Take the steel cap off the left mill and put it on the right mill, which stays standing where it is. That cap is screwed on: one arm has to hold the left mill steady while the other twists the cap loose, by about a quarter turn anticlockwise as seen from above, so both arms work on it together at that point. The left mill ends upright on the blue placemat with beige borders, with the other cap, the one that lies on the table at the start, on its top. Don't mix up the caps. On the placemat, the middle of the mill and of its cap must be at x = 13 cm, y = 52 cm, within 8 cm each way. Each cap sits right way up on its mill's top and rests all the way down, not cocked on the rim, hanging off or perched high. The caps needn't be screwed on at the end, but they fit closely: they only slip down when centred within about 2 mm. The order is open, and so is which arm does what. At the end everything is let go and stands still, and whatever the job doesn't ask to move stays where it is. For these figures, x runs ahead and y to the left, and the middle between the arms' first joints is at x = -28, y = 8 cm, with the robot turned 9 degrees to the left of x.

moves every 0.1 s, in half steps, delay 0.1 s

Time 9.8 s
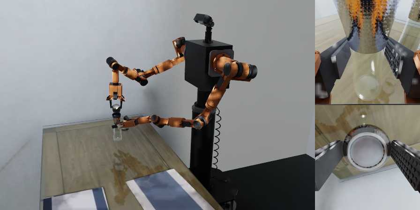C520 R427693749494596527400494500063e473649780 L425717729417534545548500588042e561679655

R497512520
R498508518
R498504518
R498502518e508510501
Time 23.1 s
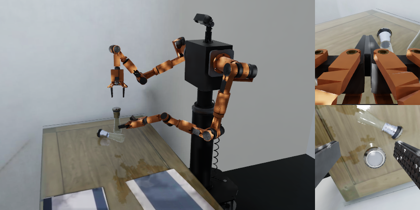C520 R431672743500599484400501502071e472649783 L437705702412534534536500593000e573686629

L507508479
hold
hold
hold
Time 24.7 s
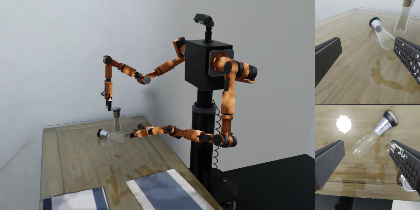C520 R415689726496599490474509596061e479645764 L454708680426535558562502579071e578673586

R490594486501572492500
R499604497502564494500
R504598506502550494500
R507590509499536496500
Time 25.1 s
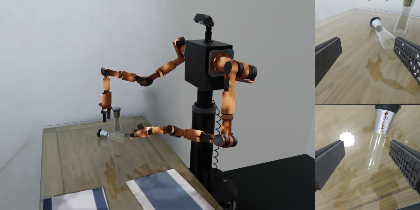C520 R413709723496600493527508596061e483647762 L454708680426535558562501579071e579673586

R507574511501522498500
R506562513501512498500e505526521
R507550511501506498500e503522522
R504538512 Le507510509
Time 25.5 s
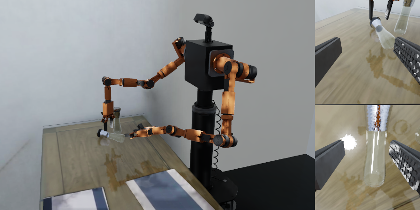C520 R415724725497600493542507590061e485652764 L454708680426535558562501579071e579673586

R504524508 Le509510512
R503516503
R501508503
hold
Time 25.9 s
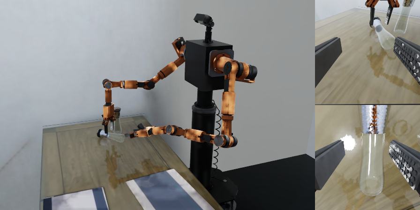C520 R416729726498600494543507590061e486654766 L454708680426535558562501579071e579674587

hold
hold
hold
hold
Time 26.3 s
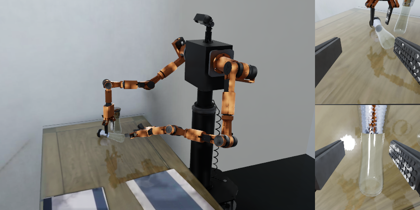C520 R416729726498600494543507590061e486655766 L454708680426535558562501579071e580675587

R499510504
R498518506
R499528508
R499536508497500501500
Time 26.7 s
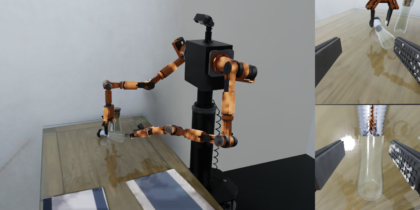C520 R415732727497600494543507590061e486655767 L454708680426535558562501579071e580675587

R501532504
R501526503
R500518500
R500510500
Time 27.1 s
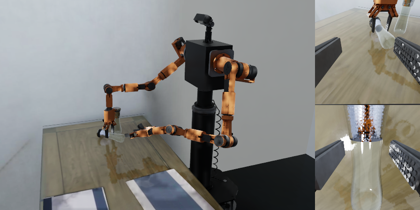C520 R416738728497600493543508590061e487657768 L454708680426535558562501579071e580675587

R500504500500500500486
R498500499500500500486
R500500500500500500460
R500500500500500500460
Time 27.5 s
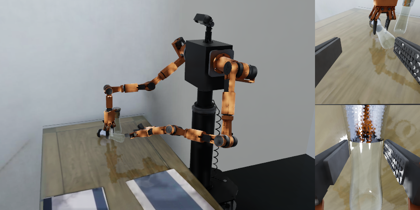C520 R416740728498600493542507590045e487657769 L454708680426535558562501579071e580675587

R500502500500502500460
R500500500500500500460
R500500500500500500460
hold
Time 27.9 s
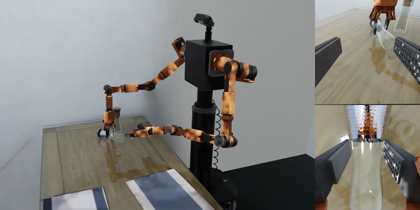C520 R416740728497600493543508590043e488658768 L454708680426535558562501579071e580675587

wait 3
R501494498503498503490
R501488498506498506490
R504476495510494514490
R505464491515490522490
R510456483516484531490
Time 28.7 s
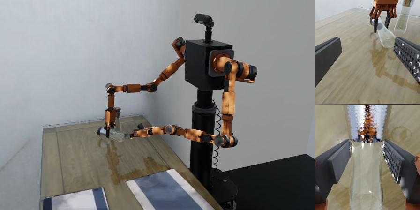C520 R416735728487599500538505592043e495662766 L454708680426535558562501579071e580675587

R513450475516478540490
R517452470512472545490
R520456467507466545490e574568541
R524462464503464544490e562568565
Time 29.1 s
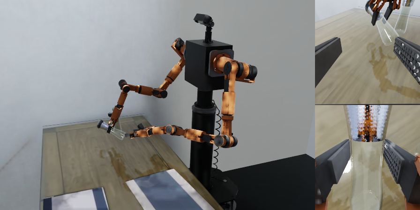C520 R418724722459591503520506598043e509672766 L454708680426535558562501579071e580675587

R523468466502464543490
R520468467499462544490
R521472465500462542490
R524478464496462541490
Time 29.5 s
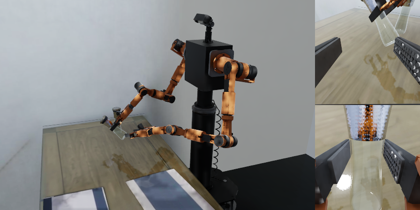C520 R422716714430569485486507599043e524685784 L454708680426535558562501579071e580675587

R524480464493460542490e530532613
R526490463490460541490e519524619
R524494462486460540490
R524500462485462535490
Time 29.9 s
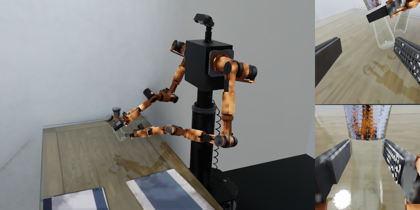C520 R427712704420542456454505589043e530691806 L454708680426535558562501579071e580675587

R524506464484462533490
R522510469484466528490
R518510473484470526490
R516508474486474521490
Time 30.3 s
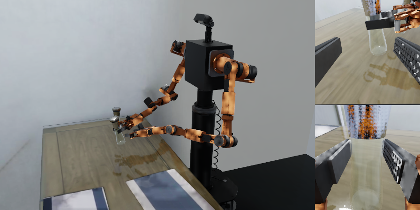C520 R431713697428518433432503574043e531691819 L454708680426535558562501579071e580675587

R516508478488478517490
R512506483489482513490
R510506484492486510490
R506502489495492507490
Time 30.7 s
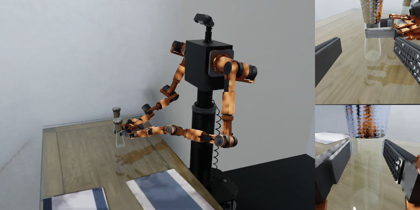C520 R434715693437505423423501563044e532691818 L454708680426535558562501579071e580675587

R505500493497494503490
hold
hold
hold
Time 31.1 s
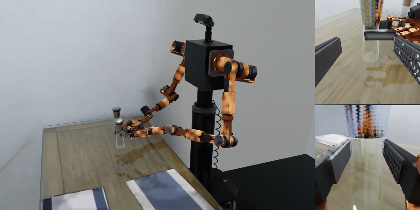C520 R435715692439503421421500561044e532691817 L454708680426535558562501579071e580675587

hold
R500506500
R500510500
R500514500
R501514498
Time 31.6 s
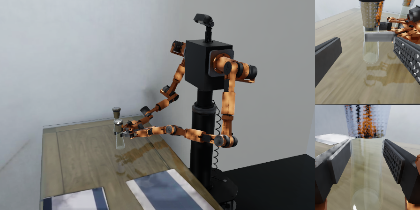C520 R435717692439503421421500561044e532691816 L454708680426535558562501579071e580675587

R500510500
R500508500
R500506500500500500530
R500502500500500500530
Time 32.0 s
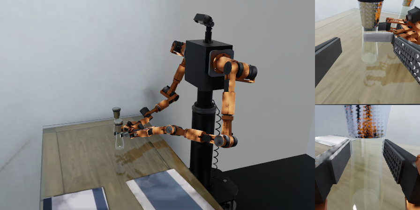C520 R434717692439501421421500561044e532692815 L454708680426535558562501579071e580675587

R500502500500500500528
R500502500500500500512
hold
hold
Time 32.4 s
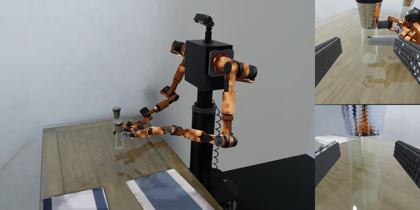C520 R434717692439501421421500561071e533692814 L454708680426535558562501579071e580675587

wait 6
R506500508
R510498514
R522498529
R532496541500502500500
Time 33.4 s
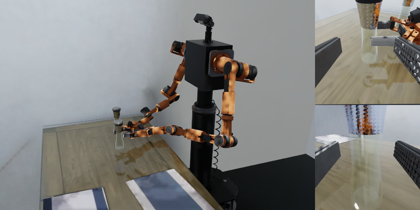C520 R436717694439501421421500561071e535692817 L454708680426535558562501579071e580675588

R543494558503508497500 L494502506
R552488568506512496500 L485506514e494512523
R550490569506516494500 L467514526e478516543
R550484562506516494500 L454516541
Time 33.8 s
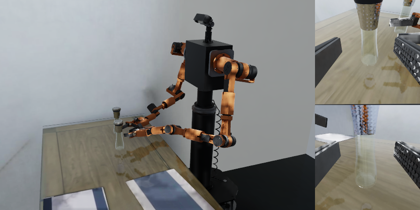C520 R445714706434504425425500566071e547691827 L451710682426535558562502578071e578676591

R539488550506514494500 L450520544
R530492541504512495500 L448518543
R520498528503508497500 L454516539
R512498515 L460512535
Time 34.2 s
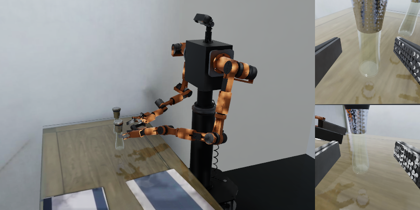C520 R453712717427510432432500573071e561689832 L441715690426535557562501579071e569677601

R506498506 L469510527
L476508521
L483504513e491504526
L490502509e497506520
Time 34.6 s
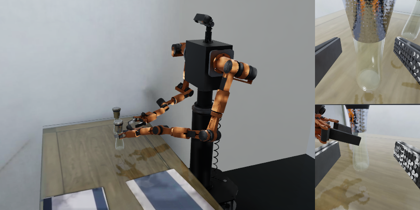C520 R454712718427510433432500574071e563688833 L435717695426535558562502579071e563677608

L496500505
hold
hold
hold
L499500504501498498483
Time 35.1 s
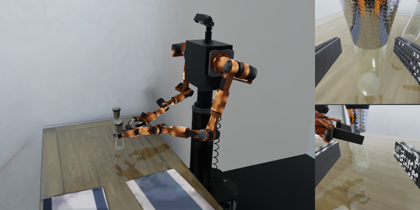C520 R454712718427510433432500574071e563688833 L434717696426534558562501579071e563677610

L498500506500498500483
L501500504500500500460
L499500502500500500460
L500500500500500500460
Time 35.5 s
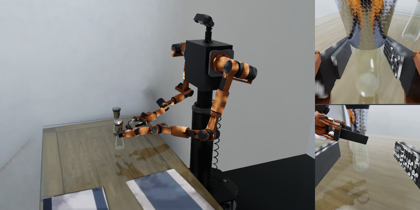C520 R454712718427510433432500574071e563688833 L434717697426535557561501579042e563678612

L500498500502500501460
L500500500500500500460
hold
hold
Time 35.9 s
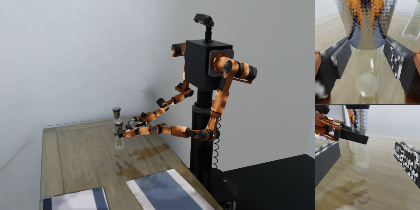C520 R454712718427510433432500574071e563688833 L434717697426535557561501579042e563678612

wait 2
L501492498
L501486496
L506472489
L509458482
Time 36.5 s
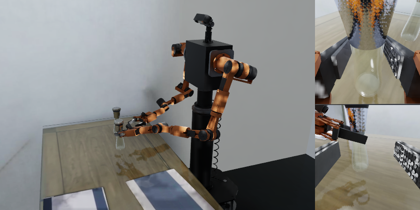C520 R454712718427510433432500574071e563688833 L435716697426536557561500579042e564678611

L521462459500492500490
L531468437500486500490e572534500
L542486417500482500490
L550500403500478500490
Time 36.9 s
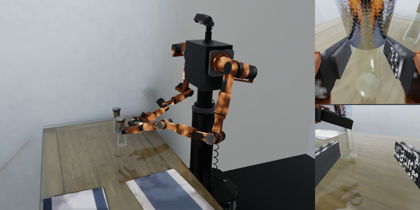C520 R454712718427510433432500574071e563688833 L439707686422535552555501583042e574682608

L553502398500476500490
L555504399501476498490
L555504399500476500490
L555504399500476500490
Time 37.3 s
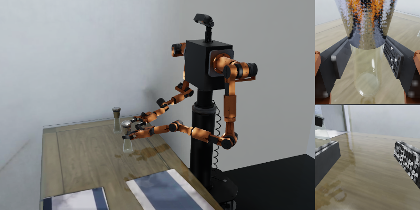C520 R454712718427510433432500574071e563688833 L451707665414535537540500592042e596688610

L555502399500476500490
L555502401500476500490
L555502401501476498490
L555502399501476498490
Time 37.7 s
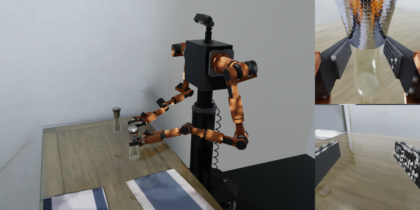C520 R454712718427510433432500574071e563688833 L462707642409535521522500598042e614690614

L555502399500476500490
L555502399500476500490
L555502401500476500490
L555500401500478500490
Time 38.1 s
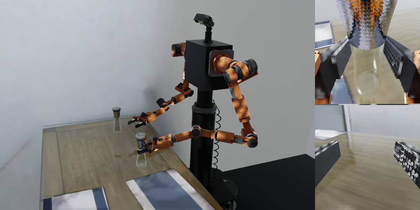C520 R454712718427510433432500574071e563688833 L474707619406535504504500600042e628689618

L550500407500480500490e546488508
L547502415498480499490
L538512431498484499490
L531520443500486500490
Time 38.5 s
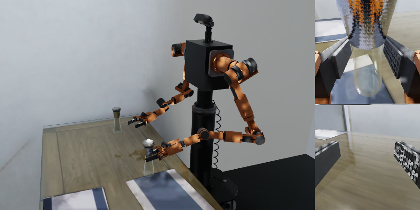C520 R454712718427510433432500574071e563688833 L485708598407535488487500599042e638687622

L517528470500492500490
L505534493e504498501
L500526500e501498496
L499518502
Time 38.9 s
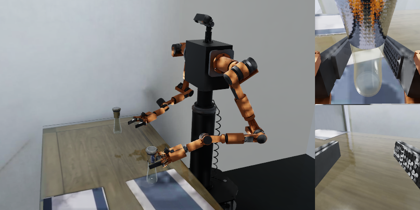C520 R454712718427510433432500574071e563688833 L487714594408535484483500599042e640686624

L498514499
L498512499
L500504500
hold
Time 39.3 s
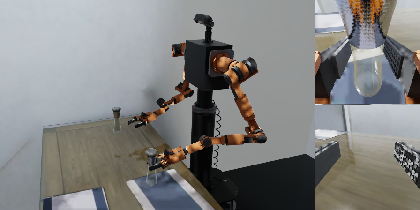C520 R454712718427510433432500574071e563688833 L487716595408535484484500599042e640686625

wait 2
L500500500500500500531
L500500500500500500531
L500500500500500500528
L500500500500500500511
